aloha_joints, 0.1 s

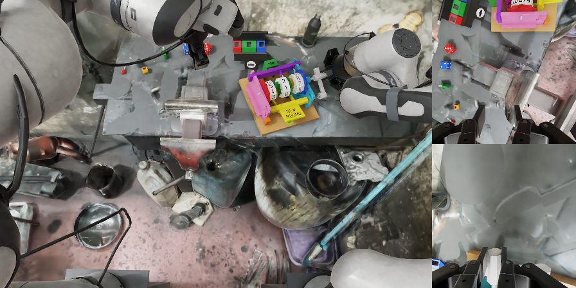R joints -54 44 45 -115 -46 164 88, 685 -361 84, 40 16 -90, -84 -31 -43, 21. L joints 3 6 -29 -110 8 122 38, 561 52 314, 14 0 -99, -92 -36 -13, 41. Camera 72 -2 922, 39 0 -92, 2 -100 1
[0.044, 0.097, -0.503, -1.925, 0.133, 2.133, 0.671, 0.47, -0.938, 0.762, 0.783, -2.006, -0.799, 2.867, 1.538, 0.23]

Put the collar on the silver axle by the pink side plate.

[0.094, 0.013, -0.474, -2.014, 0.034, 2.141, 0.791, 0.47, -0.938, 0.762, 0.783, -2.006, -0.799, 2.867, 1.538, 0.00]
